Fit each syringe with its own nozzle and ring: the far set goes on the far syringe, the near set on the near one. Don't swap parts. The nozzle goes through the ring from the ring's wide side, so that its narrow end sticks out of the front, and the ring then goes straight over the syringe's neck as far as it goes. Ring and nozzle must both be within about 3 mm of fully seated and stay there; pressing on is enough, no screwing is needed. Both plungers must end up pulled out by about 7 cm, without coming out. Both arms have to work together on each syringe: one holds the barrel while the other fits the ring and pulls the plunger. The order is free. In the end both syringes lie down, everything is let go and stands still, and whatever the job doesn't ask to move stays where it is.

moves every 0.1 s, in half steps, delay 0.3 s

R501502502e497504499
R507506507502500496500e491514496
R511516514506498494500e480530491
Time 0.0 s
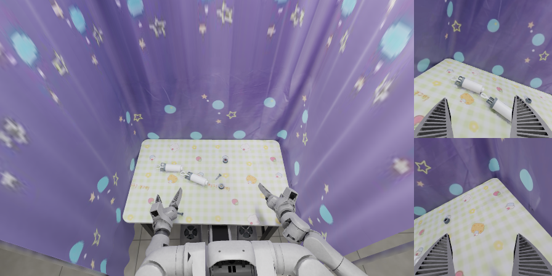C552 R584768374498565576588538470119e633717237 L451767371499538593594468514119e446723207

R517522523508496490500e468546487
R513532528507496489500e457562492
R502542534509494487500e448576500
R487548539509490487500e439584505
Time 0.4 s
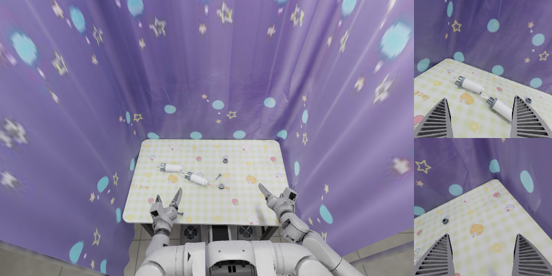C552 R585770375499563578589535472119e631721236 L451767371499538593594468514119e446723207

R469558541506488487500e429590514
R445562544506484487500e423592527
R418560549506480487500e418590539
R394558550503478486500e414586551
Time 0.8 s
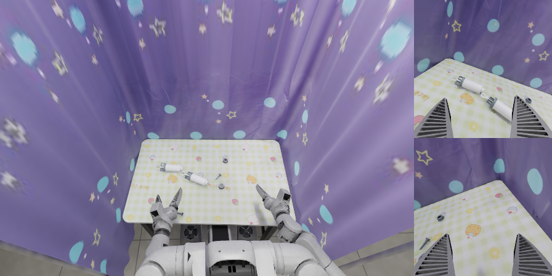C552 R583781380500560580594528479119e620735236 L451767371499538593594468514119e446723207

R374546551503474486500e414580563
R362530551505472485500e418568568
R359518546505472485500e422556568
R363506541508472486500e428544566
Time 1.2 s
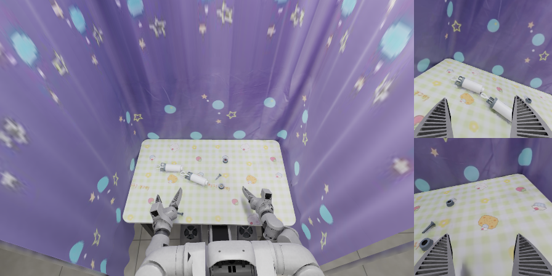C552 R564795388494559581598518494119e604751243 L451767371499538593594468514119e446723207

R376494535508474486500e439534562
R397490527506478487500e450524555
R422486523505484490500e461518543
R453490515504490495500e476510527
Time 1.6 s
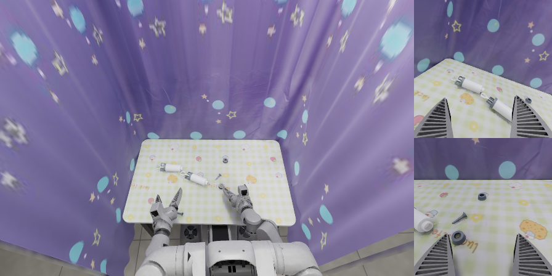C552 R536800394484558580599506515119e590762254 L451767371499538593594468514119e446723207

R479494508e491504513
R494498501
hold
hold
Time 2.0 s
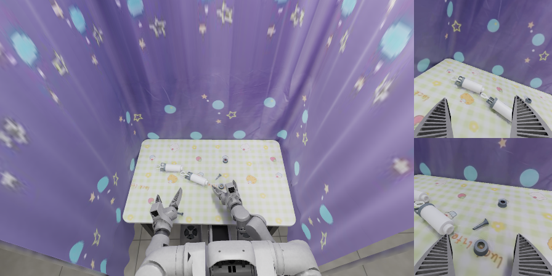C552 R523798398480556580597500524119e583765261 L451767371499538593594468514119e446723207

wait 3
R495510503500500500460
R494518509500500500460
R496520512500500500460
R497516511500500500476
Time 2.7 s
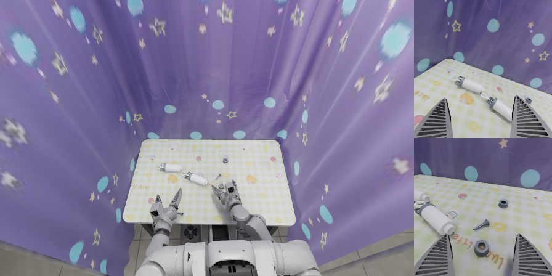C552 R523798398480556580597500525110e583765262 L451767371499538593594468514119e446723207

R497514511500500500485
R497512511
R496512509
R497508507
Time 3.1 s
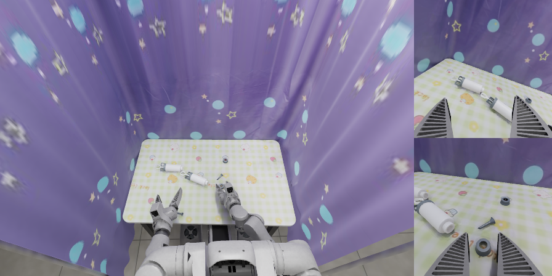C552 R522802399479557580597500525053e583765263 L451767371499538593594468514119e446723207

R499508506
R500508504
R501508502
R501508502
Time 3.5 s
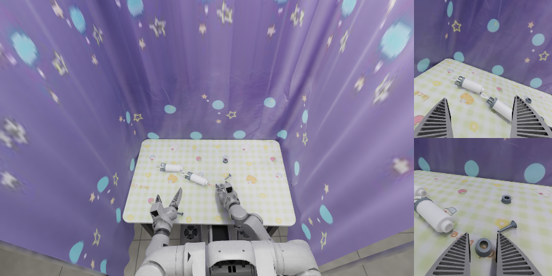C552 R521805401479557580597500525051e583765264 L451767371499538593594468514119e446723207

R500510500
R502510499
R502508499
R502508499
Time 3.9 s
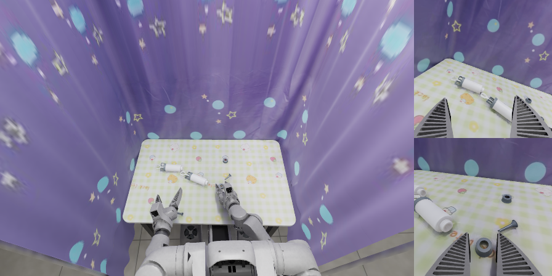C552 R521806401479557580597500525051e583765264 L451767371499538593594468514119e446723207

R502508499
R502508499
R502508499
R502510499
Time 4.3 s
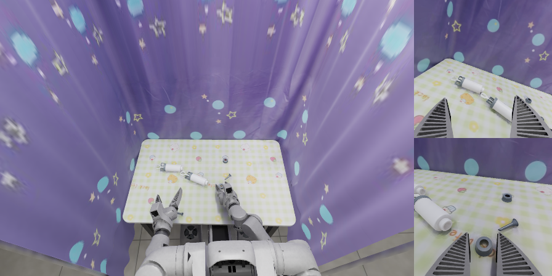C552 R521807401479557580597500525051e584765264 L451767371499538593594468514119e446723207

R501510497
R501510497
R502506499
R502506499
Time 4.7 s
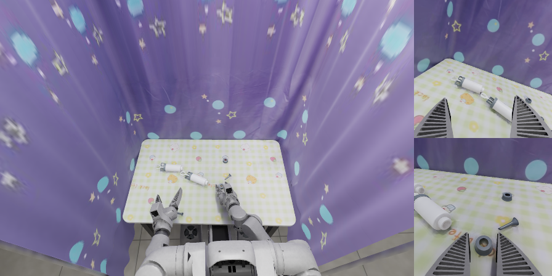C552 R521809401479557580597500525051e584765263 L451767371499538593594468514119e446723207

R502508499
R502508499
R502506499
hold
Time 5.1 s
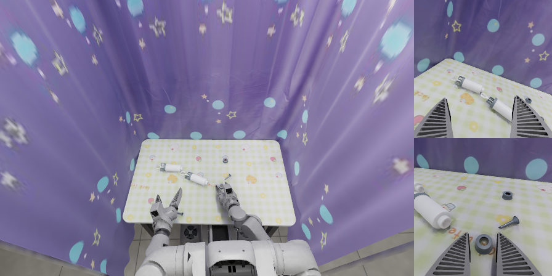C552 R521810401479557580597500525051e584765263 L451767371499538593594468514119e446723207

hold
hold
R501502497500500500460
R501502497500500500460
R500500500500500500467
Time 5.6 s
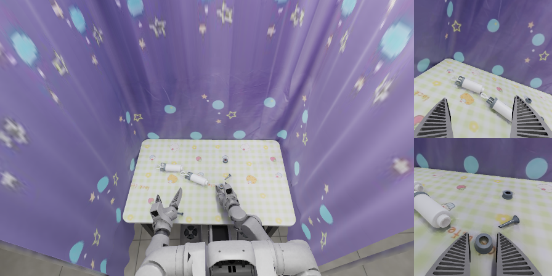C552 R521810401479557580597500525051e584765263 L451767371499538593594468514119e446723207

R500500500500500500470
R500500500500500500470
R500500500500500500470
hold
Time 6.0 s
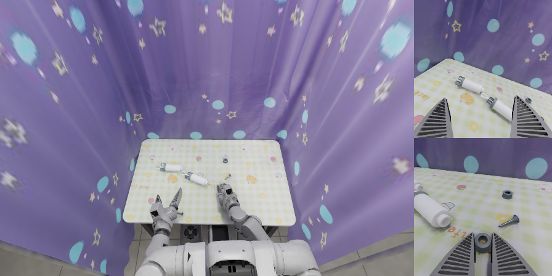C552 R521810401479556580597500525031e584765263 L451767371499538593594468514119e446723207

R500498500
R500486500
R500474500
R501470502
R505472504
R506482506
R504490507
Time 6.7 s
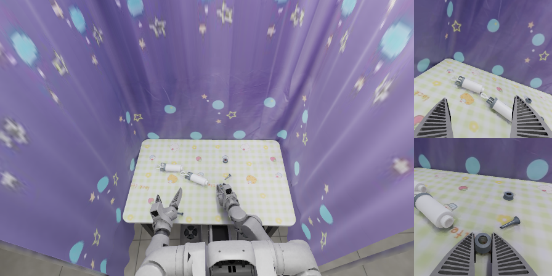C552 R520808400479557580597500526031e584765263 L451767371499538593594468514119e446723207

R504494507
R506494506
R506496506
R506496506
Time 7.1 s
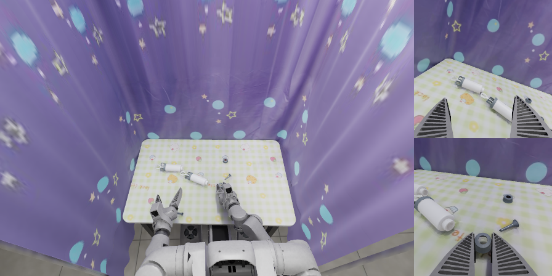C552 R520806400479557580597500526031e583765263 L451767371499538593594468514119e446723207

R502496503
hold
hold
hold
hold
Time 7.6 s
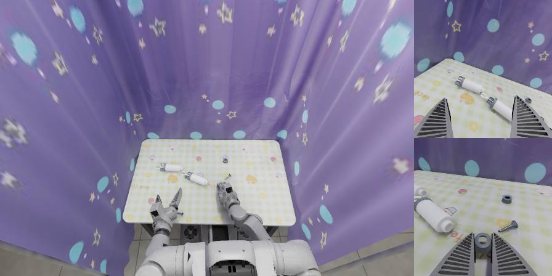C552 R521805401479557580597500525031e583765264 L451767371499538593594468514119e446723207

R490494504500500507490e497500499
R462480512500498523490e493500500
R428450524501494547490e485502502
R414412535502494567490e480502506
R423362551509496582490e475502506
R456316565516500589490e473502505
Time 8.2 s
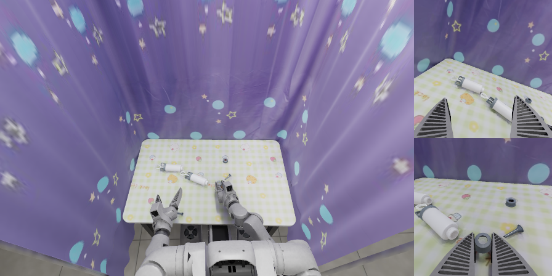C552 R516801403472554580596511526031e582765264 L451767371499538593594468514119e446723207

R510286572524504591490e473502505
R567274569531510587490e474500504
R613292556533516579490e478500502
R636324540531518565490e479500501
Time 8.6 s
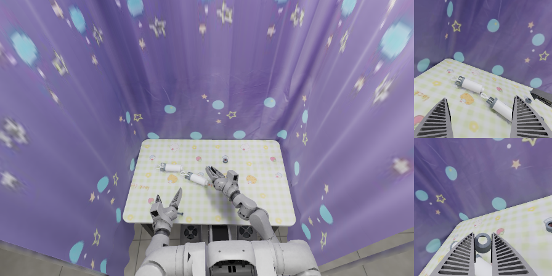C552 R504770414446522581573560532031e578766266 L451767371499538593594468514119e446723207

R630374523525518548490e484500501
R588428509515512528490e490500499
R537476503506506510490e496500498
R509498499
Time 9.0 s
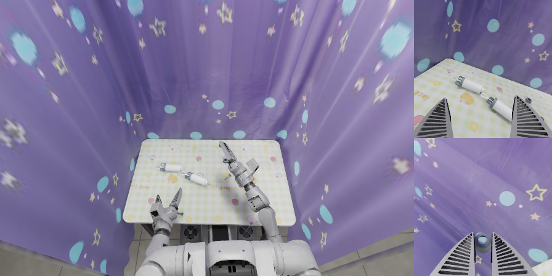C552 R526729424455476586539581543031e574766267 L451767371499538593594468514119e446723207

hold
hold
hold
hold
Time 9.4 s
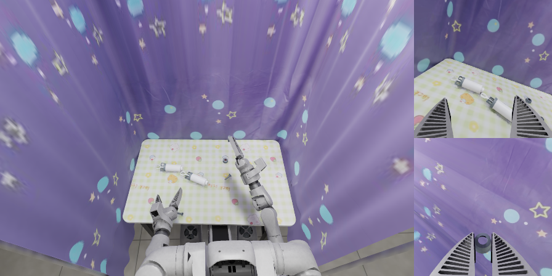C552 R534723425461468586535582546031e573766267 L451767371499538593594468514119e446723207

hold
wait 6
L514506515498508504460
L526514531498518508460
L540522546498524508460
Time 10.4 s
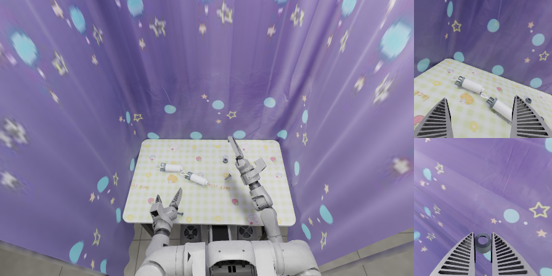C552 R534723425461468586535582546031e573766267 L451767371499538593594468514119e446724208

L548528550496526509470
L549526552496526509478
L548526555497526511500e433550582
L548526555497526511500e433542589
